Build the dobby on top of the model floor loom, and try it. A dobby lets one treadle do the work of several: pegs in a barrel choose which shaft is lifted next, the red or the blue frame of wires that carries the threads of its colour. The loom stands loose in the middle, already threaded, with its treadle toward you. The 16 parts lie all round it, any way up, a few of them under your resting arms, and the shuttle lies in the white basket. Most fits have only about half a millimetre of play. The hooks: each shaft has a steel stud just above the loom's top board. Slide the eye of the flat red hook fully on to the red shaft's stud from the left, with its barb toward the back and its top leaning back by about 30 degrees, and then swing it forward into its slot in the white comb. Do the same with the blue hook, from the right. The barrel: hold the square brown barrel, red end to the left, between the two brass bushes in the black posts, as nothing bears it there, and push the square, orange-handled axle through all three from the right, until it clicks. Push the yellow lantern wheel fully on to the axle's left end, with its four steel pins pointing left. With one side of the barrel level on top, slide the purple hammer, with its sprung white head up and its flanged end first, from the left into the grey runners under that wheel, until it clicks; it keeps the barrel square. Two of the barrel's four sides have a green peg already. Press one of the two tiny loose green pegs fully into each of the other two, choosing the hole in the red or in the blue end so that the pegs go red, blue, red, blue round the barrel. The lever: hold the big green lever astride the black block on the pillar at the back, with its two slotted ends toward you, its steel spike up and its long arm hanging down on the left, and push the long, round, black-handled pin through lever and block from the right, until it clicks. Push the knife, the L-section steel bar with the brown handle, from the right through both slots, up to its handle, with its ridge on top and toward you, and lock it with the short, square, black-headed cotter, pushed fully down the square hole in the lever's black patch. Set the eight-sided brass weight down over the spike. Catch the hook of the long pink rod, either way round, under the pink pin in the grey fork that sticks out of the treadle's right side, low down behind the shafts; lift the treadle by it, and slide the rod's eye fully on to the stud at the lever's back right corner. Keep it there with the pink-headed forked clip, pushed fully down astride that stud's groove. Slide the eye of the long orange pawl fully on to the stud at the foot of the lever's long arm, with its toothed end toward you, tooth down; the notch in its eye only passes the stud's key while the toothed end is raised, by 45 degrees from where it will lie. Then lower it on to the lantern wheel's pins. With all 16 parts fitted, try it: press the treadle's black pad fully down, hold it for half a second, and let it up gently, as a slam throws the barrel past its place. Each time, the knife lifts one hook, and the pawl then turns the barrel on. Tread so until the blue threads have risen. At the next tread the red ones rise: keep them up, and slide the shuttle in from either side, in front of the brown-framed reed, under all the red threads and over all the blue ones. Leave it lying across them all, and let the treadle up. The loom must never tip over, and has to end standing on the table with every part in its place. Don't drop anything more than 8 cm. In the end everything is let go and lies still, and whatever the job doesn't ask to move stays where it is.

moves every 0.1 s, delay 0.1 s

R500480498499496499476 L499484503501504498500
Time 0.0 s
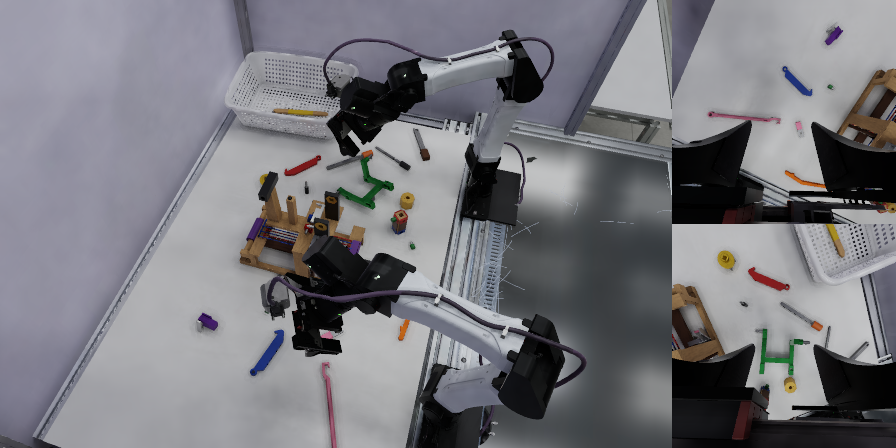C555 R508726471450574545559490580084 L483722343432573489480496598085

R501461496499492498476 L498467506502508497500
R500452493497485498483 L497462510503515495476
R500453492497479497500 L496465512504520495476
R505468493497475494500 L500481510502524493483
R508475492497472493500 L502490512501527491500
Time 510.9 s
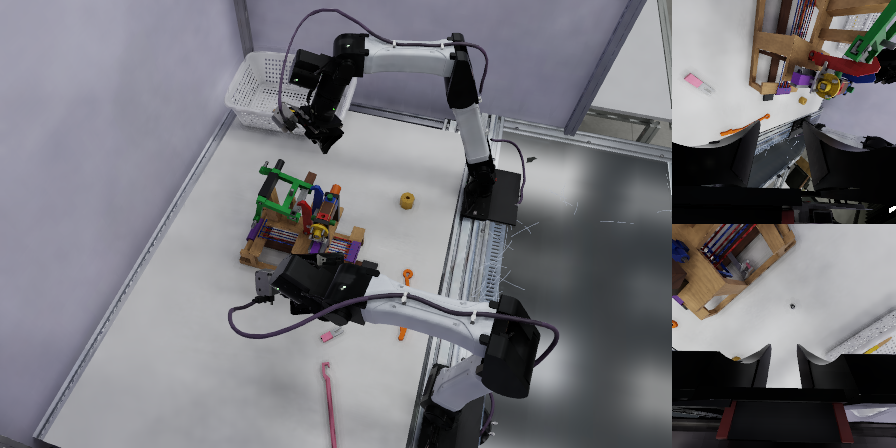C555 R487724462464591478442496582035 L496720374482570569498430571060

R489553506501518492500
R489560505501518491500
R493555505501515491500
R494549504501512492500
R495542503502509494500
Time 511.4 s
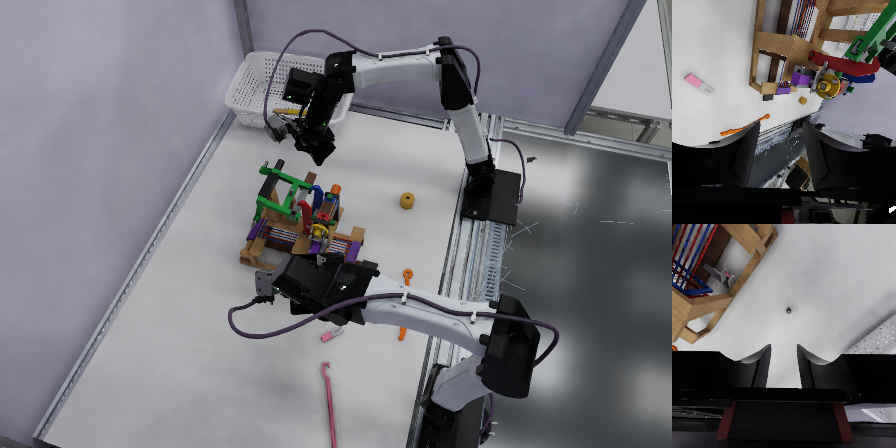C555 R484736463464592483457499590035 L496720374482570569498430571060

R495540502502507495500
R498542502502506494500
R500540502502505493500
R501537502502505493500
R502535502502504493500
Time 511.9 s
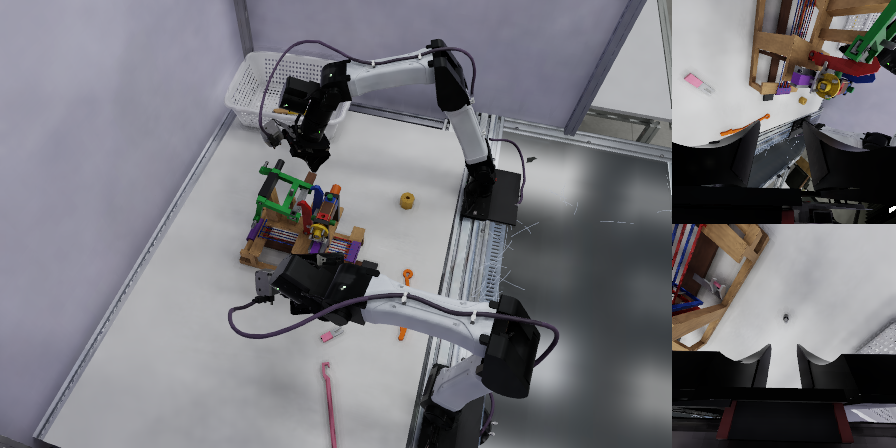C555 R481742464462591485461499592035 L496720374482570569498430571060

R503536501502504493500
R504536501502504492500
R505536501502504492500
R506533501502504492500
R507530501502503493500
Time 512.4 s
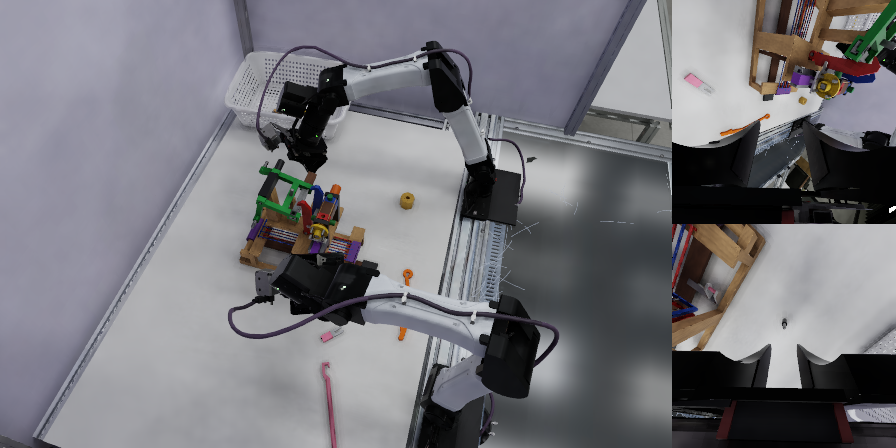C555 R479745464462591485462500593035 L496720374482570569498430571060

R507528501502503493500
R508527501503503492500
R508526501503503492500
R508526501502503492500
R508523500502502493500
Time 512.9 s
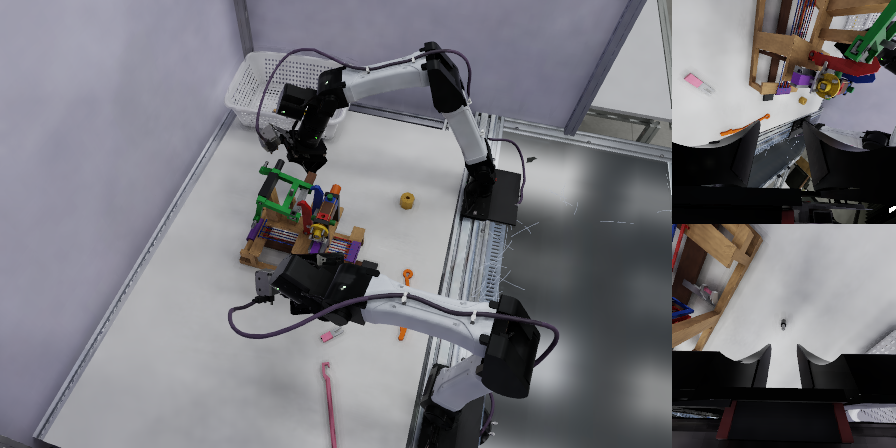C555 R479747464463592486463499593035 L496720374482570569498430571060

R506516499501501495500
R503506498
hold
R500498500
R499498500
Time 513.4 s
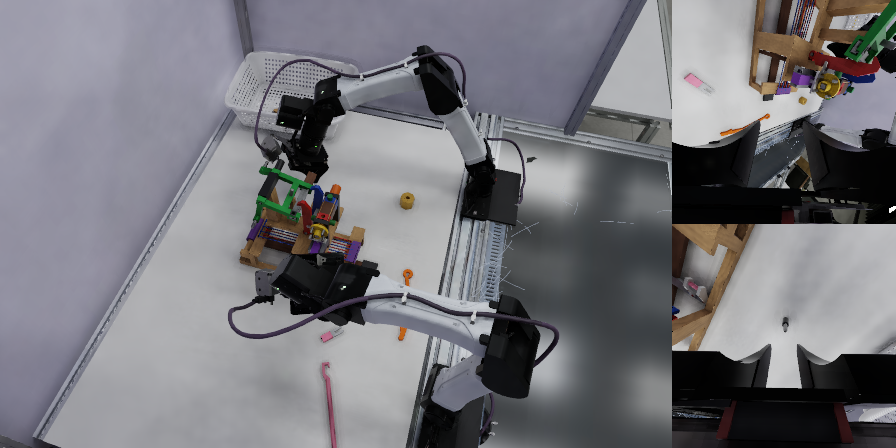C555 R481753464468594488465500594035 L496720374482570569498430571060

R500498500
R500498500
R500498500
R500498500
hold
R500498500
R500498500
R499498500
R499498500
R499498500
R500498500
R500498500
R500498500
R497503500
R495507500
R493512499
R493516499
R495517499
R497520498
R498521498
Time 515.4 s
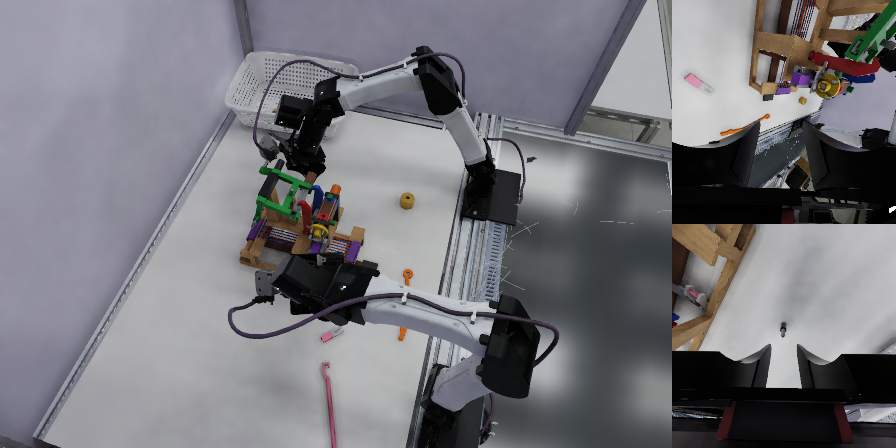C555 R479753464465593488465499594035 L496720374482570569498430571060

R499520498
R499520498
R499520497
R499520497
R499520497
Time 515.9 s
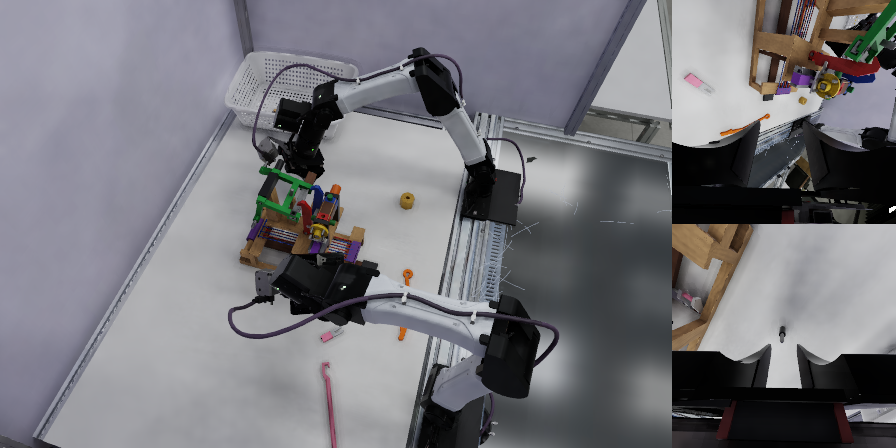C555 R478755464465593488465499594035 L496720374482570569498430571060

R500518497500501497500
R501516497
R502514497
R502513497500500497500
R502513497500500497500
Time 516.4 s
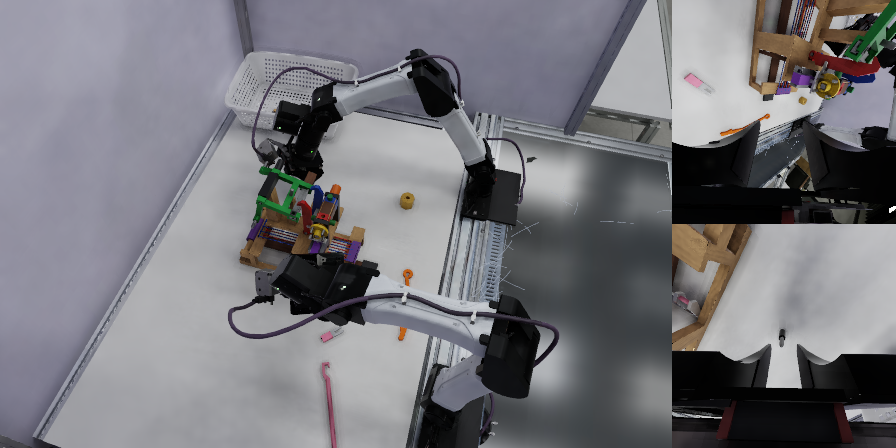C555 R477757464465593488465499594035 L496720374482570569498430571060

R502513497500500497500
R502512498500501497500
R502509499
R501504500
hold
R499498501
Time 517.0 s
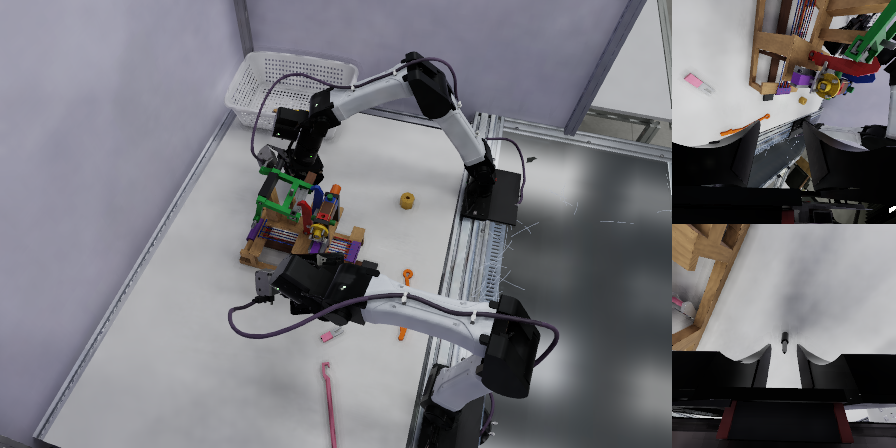C555 R478761463467594488465500594035 L496720374482570569498430571060

R500498501
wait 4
R500499500500499500465
R500499500500499500465
R500499500500499500478
R500499500500499500495
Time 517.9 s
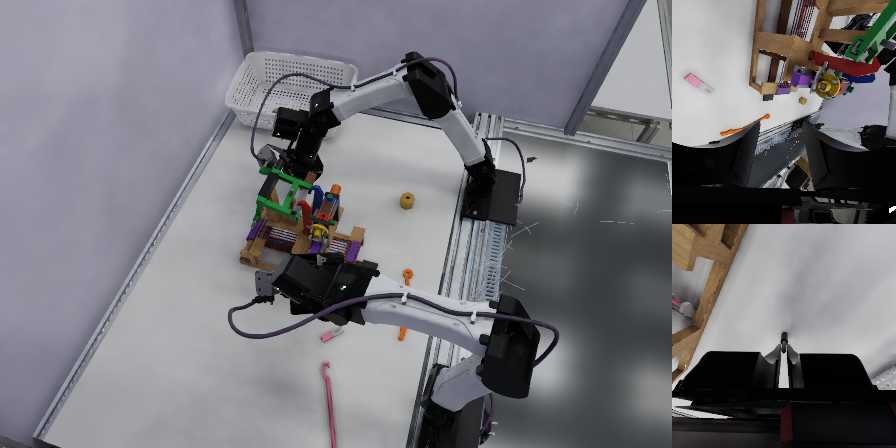C555 R478761463467594488466500594006 L496720374482570569498430571060

R500498500500500500495
R500499500500499500495
R500494501 L502494502502505506477
R501490502 L504487503504510512477
R501481503 L506480504507514518484
R502473503 L507473505509516521500
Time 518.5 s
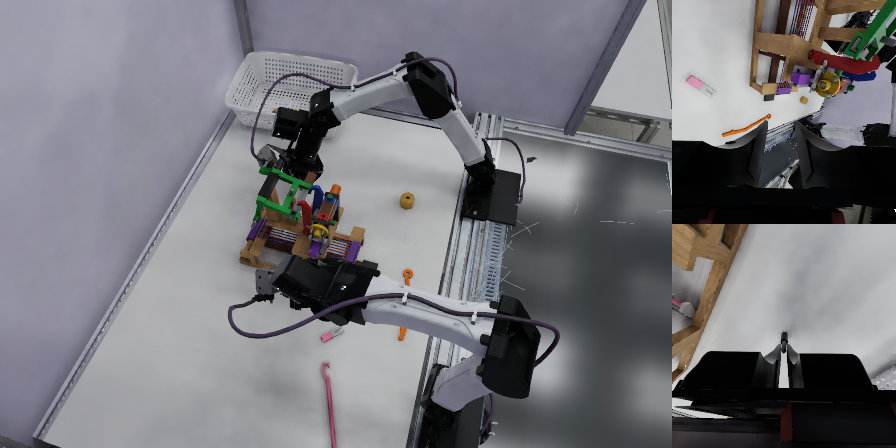C555 R478761463468594488466500594006 L496719374481570569503430571038

R503459504499498501495 L507471506511518523500
R504450505498496503495 L508473507511519522500
R510443505495492504495 L507476507510519521500
R516437502492489505495 L506477506510518519500
R516440502491488505495 L505479505509515517500
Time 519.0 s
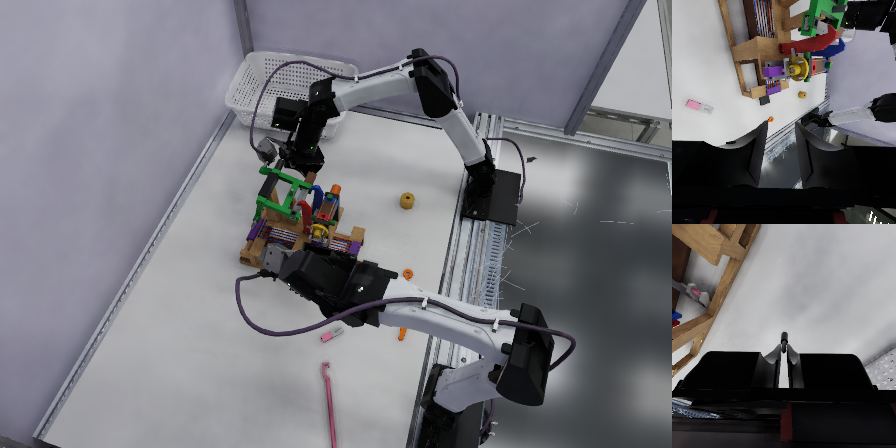C555 R479751463469594486462502592006 L499711376481558579532427561038

R519441497489486506495 L504477505510514517500
R523445492487484506495 L503474504510514518500
R524453489487485504495 L503475503510513517500
R525451484485485505495 L503474503510513518500
R525450480483485507495 L503471504511513519500
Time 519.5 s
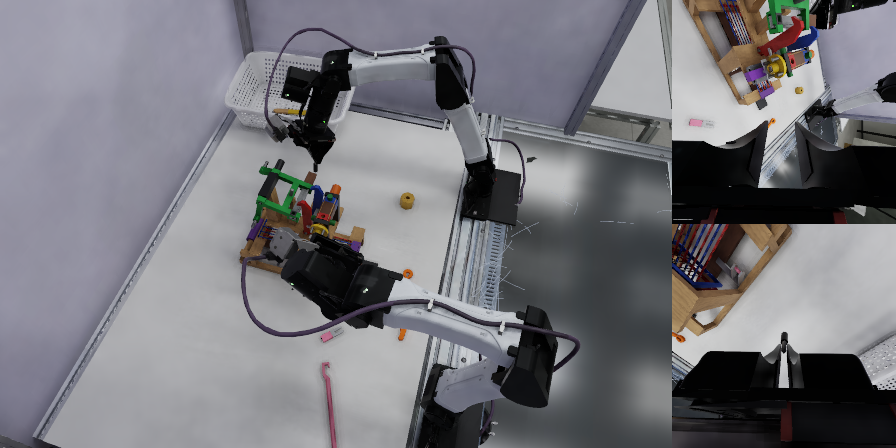C555 R485736462468590471449510586006 L501706377485549586551429549038

R523454479484486506495 L502471504510512518500
R524452475483486507495 L502470503511512518500
R524452471483486507495 L503470503511513519500
R523455471483487507495 L503472502511512518500
R523453468482487508495 L505471503511512519500
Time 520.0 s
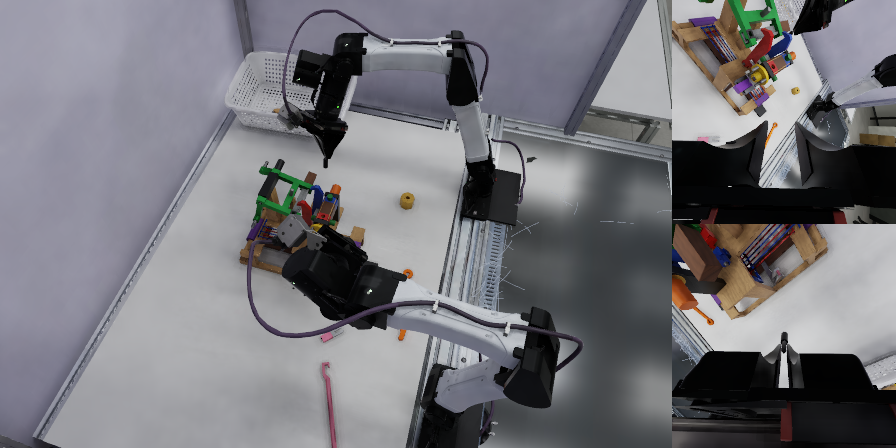C555 R492724456470583453437520575006 L502700378490539592567435535038

R523451466481487509495 L505470503511512519500
R522452466482488508495 L505471502511512519500
R521451462481488509495 L505471502511512519500
R521451458481487509495 L505472502511512519500
R522451456481487509495 L506472502511511518500
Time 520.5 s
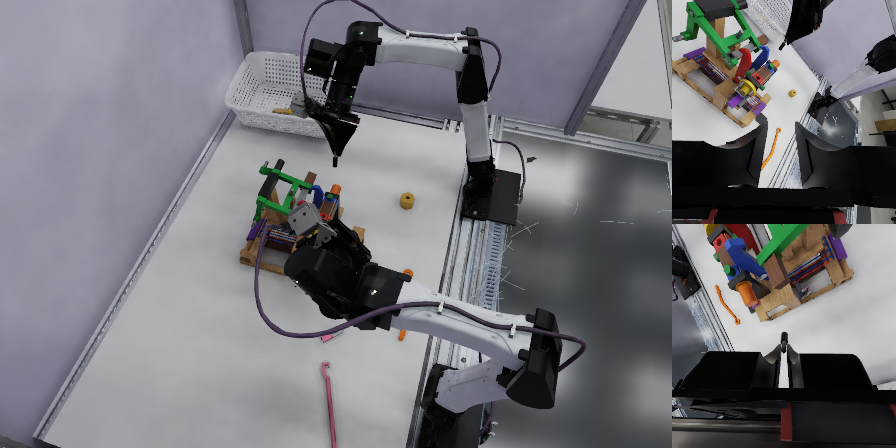C555 R498713446472572437428528564006 L503694379496529596581444520038

R521451455481487509495 L507472502511511519500
R520451454481487509495 L509472502511511519500
R519451454481487509495 L509472503511512519500
R515459466485490507495 L507478502509509515500
R513459466485491508495 L508479503509509515500
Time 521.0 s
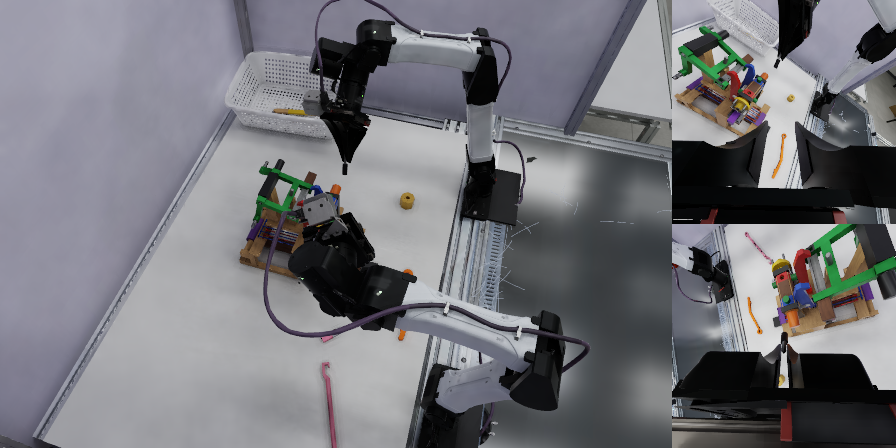C555 R504702432477559422418531548006 L505688381502519598590458506038

R512458464485490509495 L509479504509509515500
R514455457484489510495 L512478505509510517500
R514452453483487512495 L514480513509510516500
R513450454483487513495 L516483521509510514500
R511452458484488513495 L516486526508509512500
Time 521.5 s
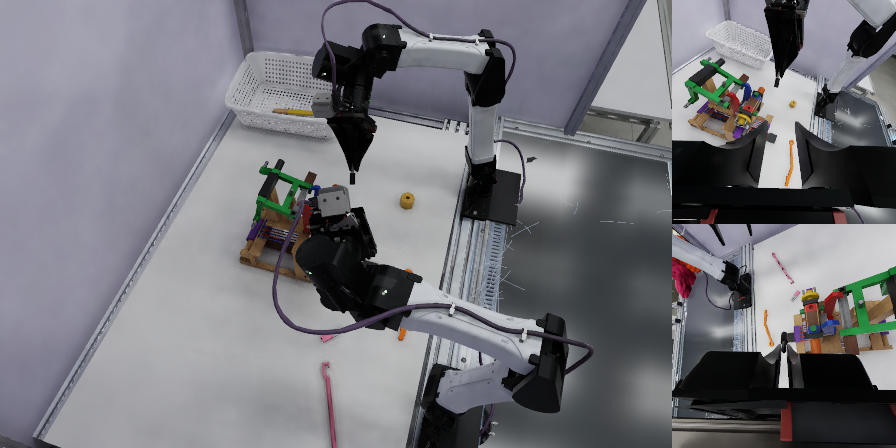C555 R507694418484548414411530534006 L507682383508511599596473495038

R508459469486491511495 L511492520506506507500
R508462474488492511495 L503495511504501504500
R508464478489493510495 L498499505
R509466478490493510495 L497502502
R510468480490493509495 L499502502
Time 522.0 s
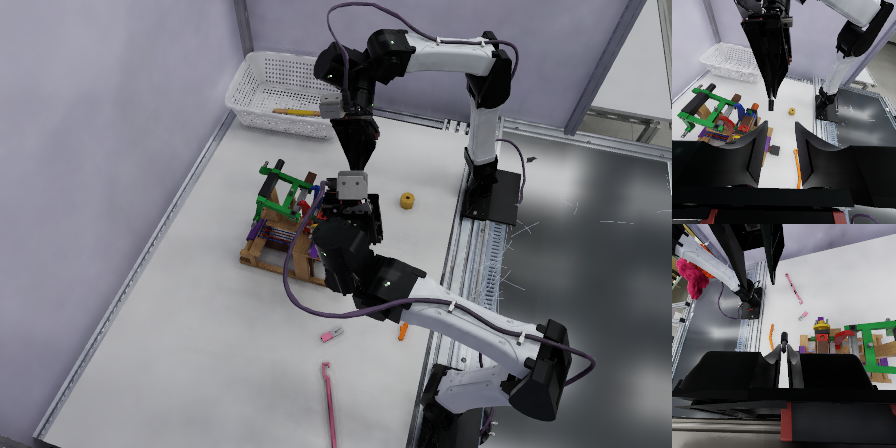C555 R509688408488539409406525523006 L511678389515506599598484486038

R509469484491493508495 L500503501
R508472487491494507495 L500503501
R508474488492494506495 L500503501
R508474488492495506495
R509475488493495506495
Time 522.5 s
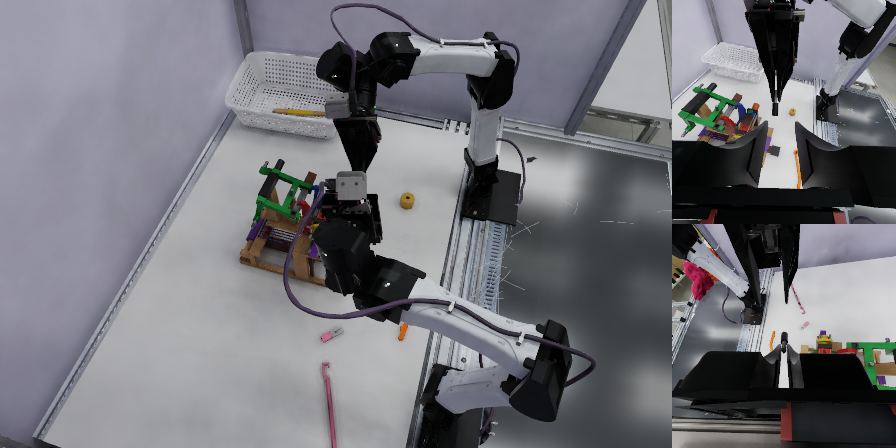C555 R509684403490535407404521518006 L511679389514506599598483487038

R508475489493495506495
R508477492494495505495
R508478495494496505495
R507479496494497504495
R507481497494497504495
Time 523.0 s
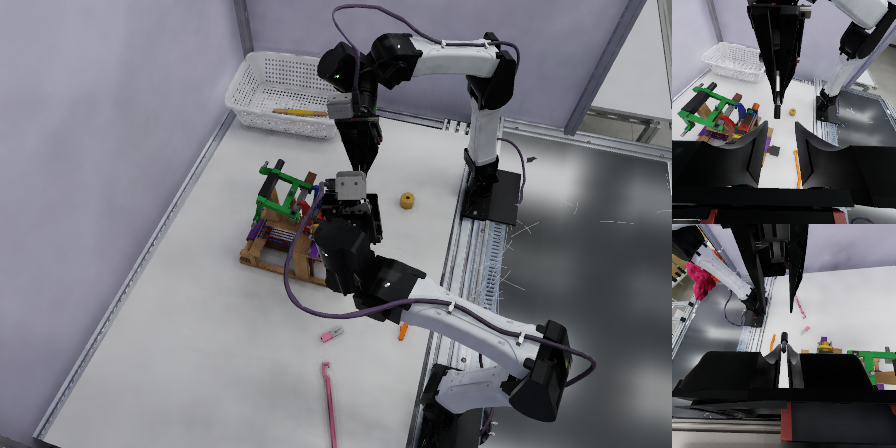C555 R510682400491533406403519516006 L511679389514506599598483488038

R507482497495497503495
R508483497495496503495
R508485498496497503495
R506487499497498503495
R504489499498499503495
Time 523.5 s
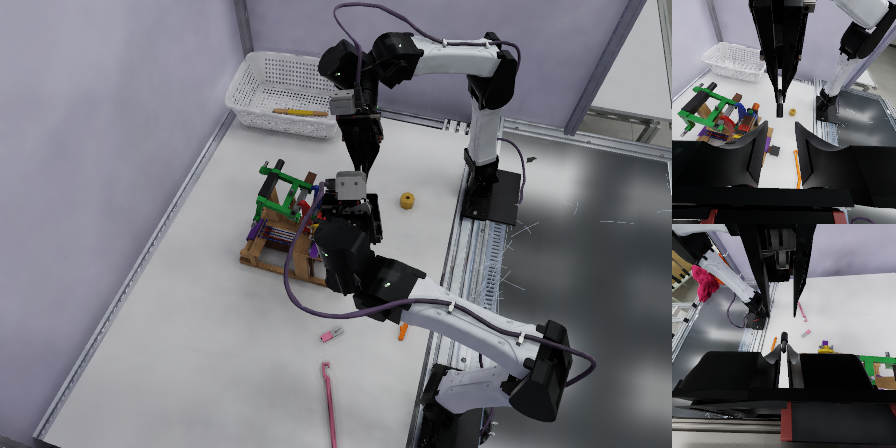C555 R511680400493530405403519513006 L511679389514506599598483488038

R501494499
hold
R497503500
R497504500
R497504500
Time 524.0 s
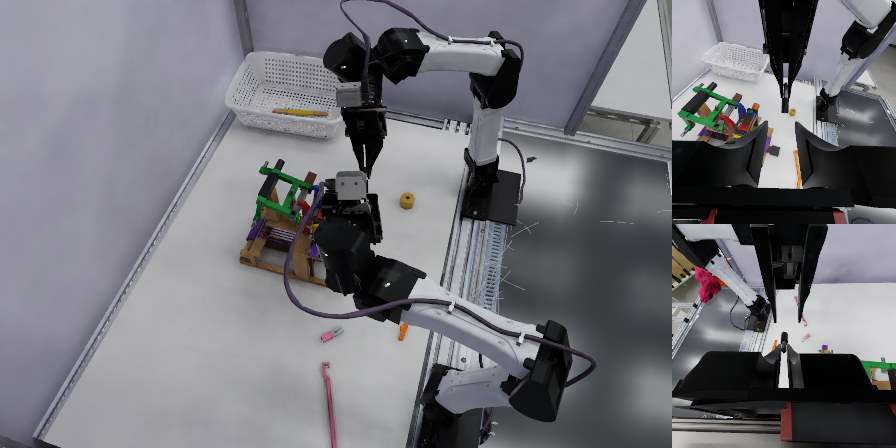C555 R512677399493527404402516512006 L511679389514506599598483488038

R498504501
R498504501
R498504500
R498504501
R498504501
R498504500
R498504500
R498504501
R498504500
R498504500
R498503501
R499502501
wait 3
L501500505
L502499509
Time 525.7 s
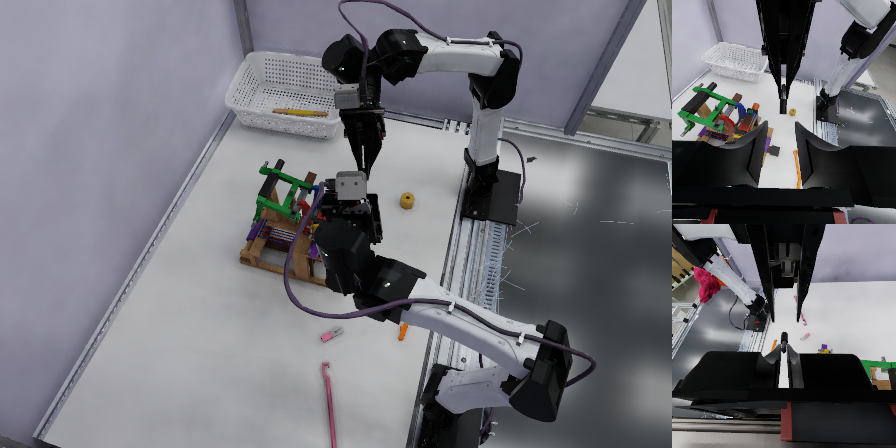C555 R512677399493528404402516512006 L511679389514506599598483487038

L502499513
L498500514
L495500511
L492501510
L491502510
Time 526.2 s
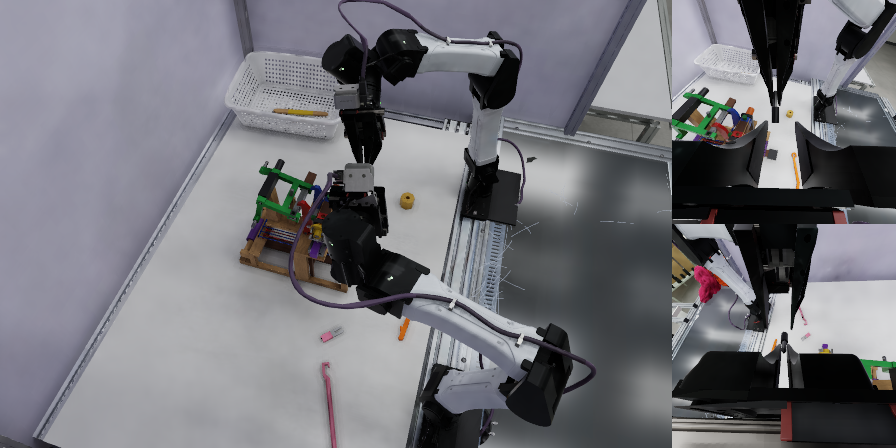C555 R512678399493528404402517512006 L514678392516505599597484485038

L491502509
L492502509
L493501509
L493500509
L493501509
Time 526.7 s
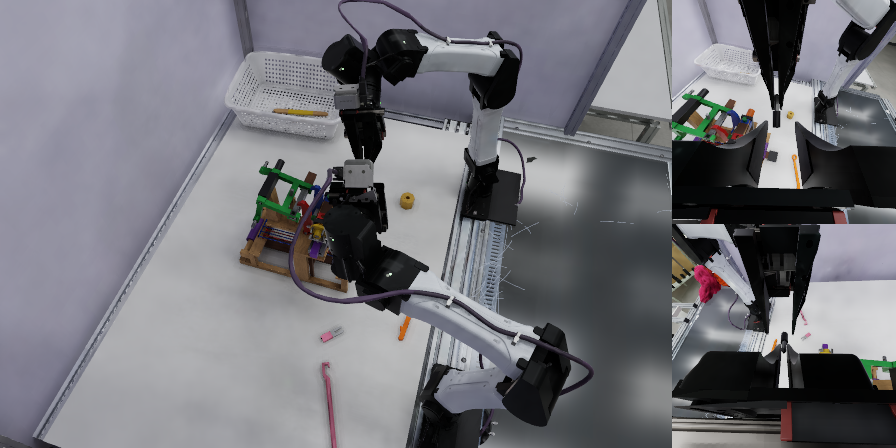C555 R512678399493528404402517512006 L514679395516506599597483485038

L492500507
L492500505
L492500504
L492499504
L493500504
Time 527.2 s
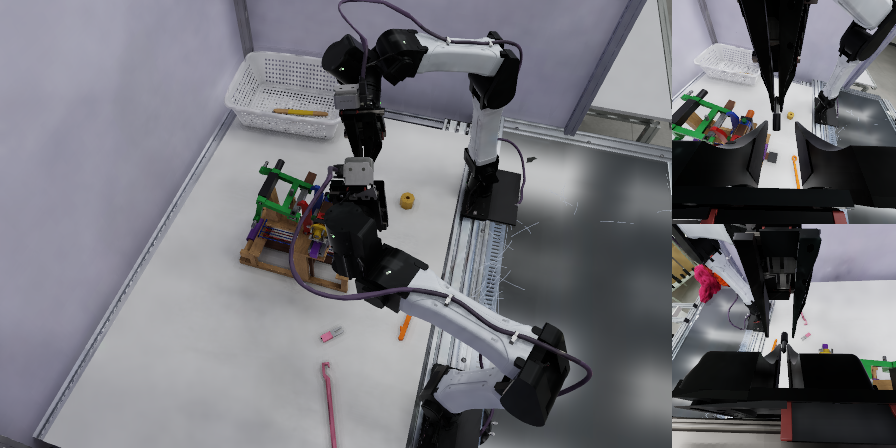C555 R512678399493528404402517512006 L514679396516506599597483486038

L494499503
L496498502
L498496501
L499496500
L500496500
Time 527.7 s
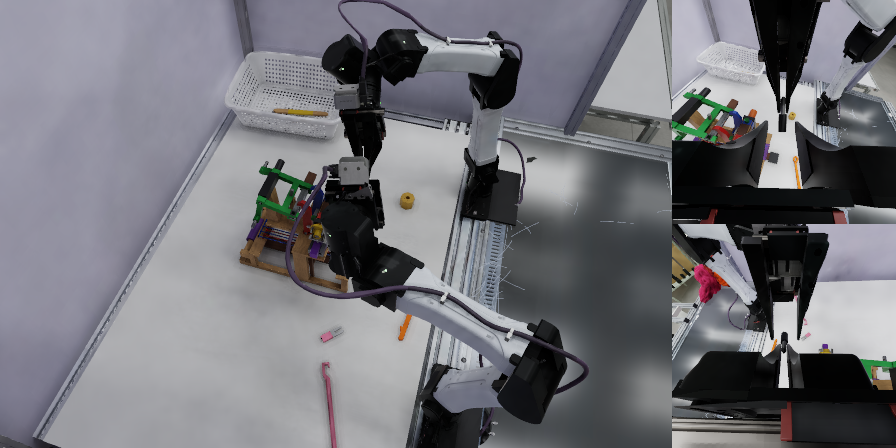C555 R512678399493528404402517512006 L512680397514506599598482488038

L500496500
L500497500
hold
hold
L501500500500501501463
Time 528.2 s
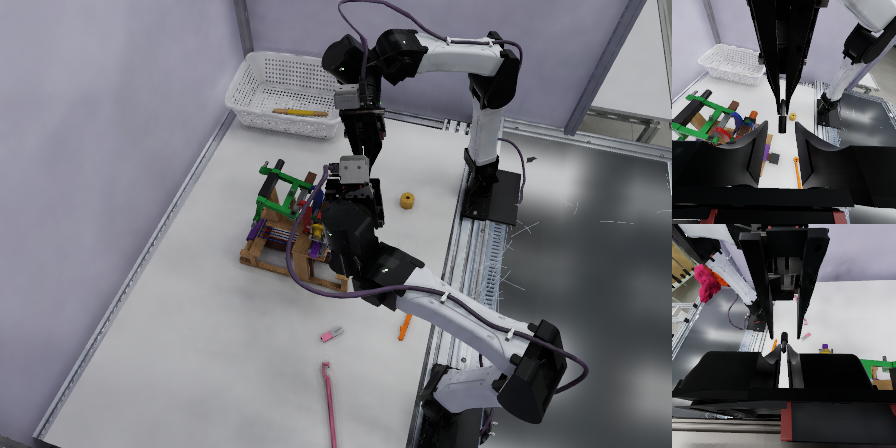C555 R512678399493528404402517512006 L512679397514506599598483488038

L501500500500501501463
L500500500500501501477
L500500499500500501491
L500500499500500501491
L501500499500500501491
hold
R500500500500500500524
R500500500500500500524
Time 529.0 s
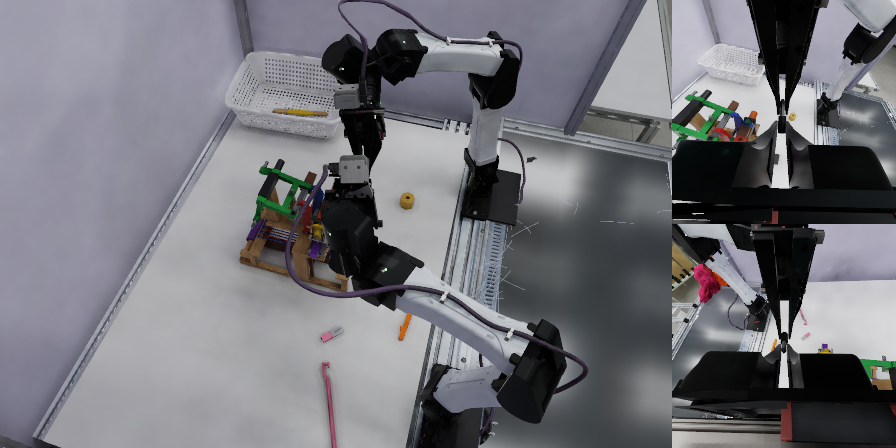C555 R512678399493528404402517512007 L512679397514506599598483487011

R500500500500500500521
hold
hold
hold
hold
